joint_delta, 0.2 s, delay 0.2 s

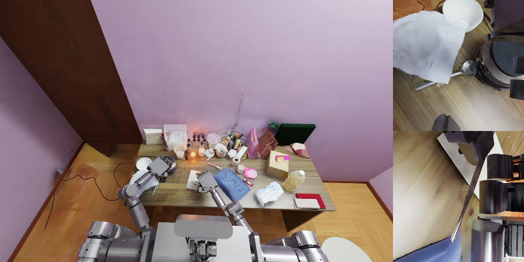R joints -99 121 -115 76 134 -14 5, 477 8 54, 22 23 -95, -97 -1 -22, 0, tips -61 -84 119, -60 -94 119, -31 -90 88, -6 -90 64. L joints -91 -103 -115 129 -43 -78 -112, 470 272 174, -15 18 -97, 99 -4 -16, 78, tips -59 70 138, -74 156 130, -53 184 130, -11 105 32. Camera -74 9 1208, 68 3 -74, 5 -100 -1

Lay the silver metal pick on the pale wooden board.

R551526539420491476499500t500500501i500500500m500500500r500500500 L500500500500500500500502t500500500i500499500m500499500r500500500
